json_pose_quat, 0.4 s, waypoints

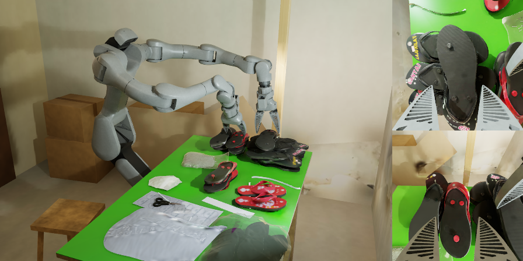R 497 227 145, 1 62 -79, 100 -2 0, 87. L 656 272 151, 13 0 -99, -99 3 -13, 103. Camera 965 -1667 859, -32 88 -34, 94 34 0
{"right": {"position": [0.497, 0.227, 0.145], "rotation": [0.229, -0.675, -0.662, -0.232], "gripper": 0.087}, "left": {"position": [0.656, 0.272, 0.151], "rotation": [0.046, -0.694, 0.717, -0.043], "gripper": 0.103}}

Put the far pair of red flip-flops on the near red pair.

{"right": {"position": [0.500, 0.305, 0.126], "rotation": [0.232, -0.670, -0.665, -0.234], "gripper": 0.089}, "left": {"rotation": [0.047, -0.694, 0.717, -0.044], "gripper": 0.104}}
